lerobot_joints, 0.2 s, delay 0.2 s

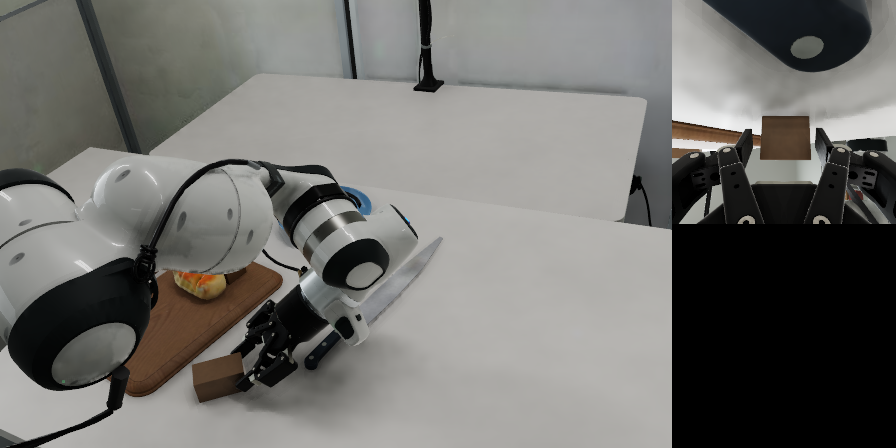R joints -45 36 29 -99 8 82 29, 443 -62 23, -58 58 -57, -71 -71 -1, 64. Camera -18 -619 738, 67 49 -56, 51 -85 -12
{"j1.pos": -45.2, "j2.pos": 35.5, "j3.pos": 29.1, "j4.pos": -99.2, "j5.pos": 8.3, "j6.pos": 82.4, "j7.pos": 28.6, "grip.pos": 74}

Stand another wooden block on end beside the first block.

{"j1.pos": -45.1, "j2.pos": 35.5, "j3.pos": 29.1, "j4.pos": -99.1, "j5.pos": 8.3, "j6.pos": 82.1, "j7.pos": 29.0, "grip.pos": 25}
